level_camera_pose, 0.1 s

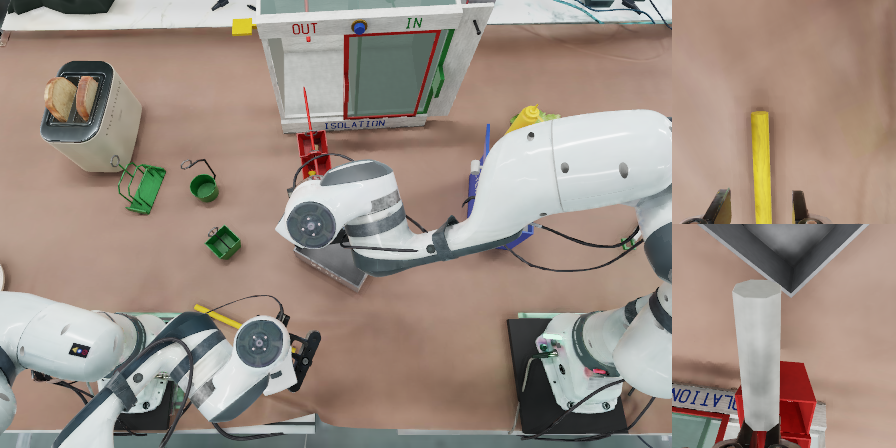R -49 812 382, -2 82 57, -99 7 -14, 7. L -160 961 44, -10 99 4, -39 0 -92, 37. Camera 1037, -1 94 33, 100 1 0
R488703345498582557401507486007 L460740261490599504461500408037

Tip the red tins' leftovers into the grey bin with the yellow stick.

R495698340500583556405517474000 L465747260490599504461499408037
